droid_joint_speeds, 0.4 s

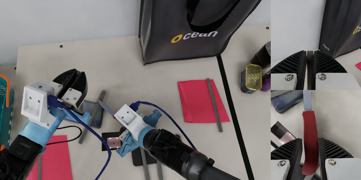R joints 43 94 -48 -6 18 9, 281 -27 42, 38 33 -86, 64 -77 -2, 26. L joints -28 76 -42 15 -17 -17, 385 83 245, 85 -48 -22, -48 -87 6, 11. Camera 164 -40 733, 33 -3 -94, -11 -99 -1

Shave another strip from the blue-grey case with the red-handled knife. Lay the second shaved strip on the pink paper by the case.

[0.58, 0.10, -0.12, -1.16, 0.48, 2.13, 1.00, 0.08, -0.15, -0.14, -0.26, 1.06, 0.12, 0.94]
